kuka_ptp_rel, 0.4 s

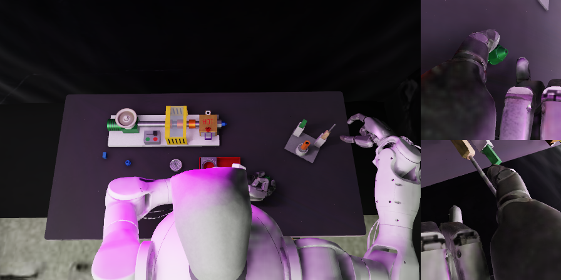R joints -4 -55 114 91 -100 35 0, 436 -474 193, 26 44 -86, -84 54 2, 54, tips -55 -62 202, -52 -126 202, -28 -77 98, -6 -78 91, 12 -85 82. L joints 58 -14 -9 82 127 -23 -3, 316 -210 37, 65 -69 -32, -71 -70 6, 35, tips -48 75 197, -47 118 197, -26 79 99, -6 81 93, 13 87 83. Camera 22 17 1262, 35 -1 -94, -3 -100 0

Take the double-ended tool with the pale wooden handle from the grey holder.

R: GRIP(55.9)
L: PTP_REL {A1 0.73, A2 -0.91, A3 0.61, A4 2.51, A5 1.17, A6 0.24, A7 1.81}
L: GRIP(44.1)
L: SET_thumb({thumb_x -1.4, thumb_y -3.1, thumb_z 0.7})
L: SET_index({index_x -1.4, index_y 3.9, index_z 0.9})
